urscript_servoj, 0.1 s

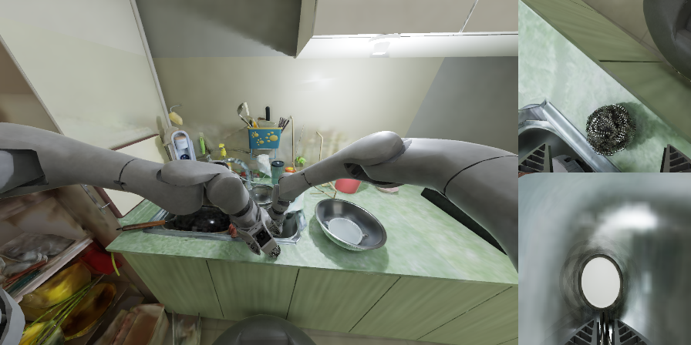R joints 45 -11 -134 -78 68 -34 23, 533 -32 -131, 9 12 -99, 100 -1 9, 9. L joints -50 55 110 -153 2 39 -54, 368 -9 86, 24 -33 -91, -47 78 -41, 83. Base. Camera 43 27 554, 87 -1 -49, -1 -100 0
servoj([0.7806, -0.1955, -2.3431, -1.3606, 1.1878, -0.5975, 0.4060]) # right
rq_move(235) # right
servoj([-0.8691, 0.9559, 1.9201, -2.6617, 0.0287, 0.6815, -0.9385]) # left
rq_move(78) # left
set_base([0.000, 0.000, 0.0000])

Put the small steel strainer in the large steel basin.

servoj([0.8376, -0.2206, -2.3356, -1.4300, 1.2100, -0.6250, 0.4060]) # right
rq_move(251) # right
rq_move(75) # left
